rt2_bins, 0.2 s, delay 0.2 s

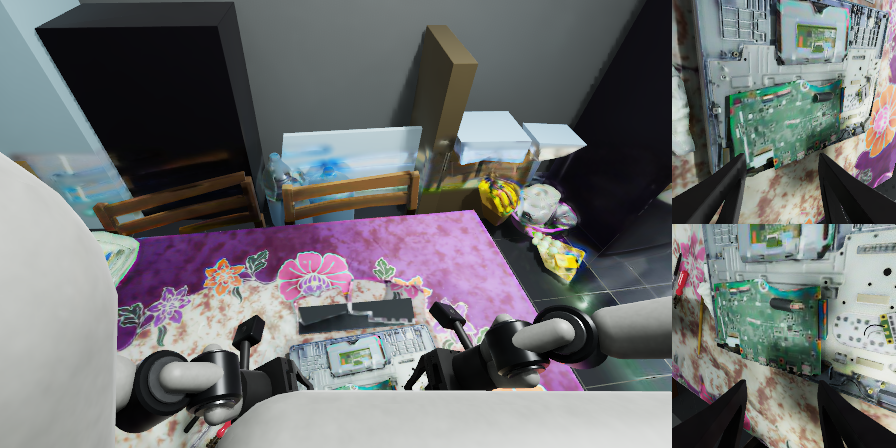R 243 -76 130, 1 57 -82, 13 -82 -56, 44. L 235 121 133, 23 -53 -82, 18 -80 57, 45. Base. Camera 66 58 695, 69 0 -72, 0 -100 0

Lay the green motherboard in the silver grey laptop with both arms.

0 131 126 127 126 127 127 126 127 129 127 129 129 128 128 128 128 128
